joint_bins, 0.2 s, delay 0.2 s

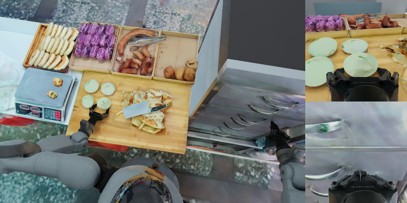R joints -139 4 92 105 83 -20 -4, 557 -445 295, 84 20 -50, 23 -97 1, 3. L joints -43 21 148 -105 -63 -35 -21, 330 485 28, 90 9 -43, 10 -99 0, 86. Camera 95 13 1254, 31 14 -94, 42 -91 0

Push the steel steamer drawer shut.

128 125 127 126 130 129 129 6 126 144 118 128 136 142 137 209
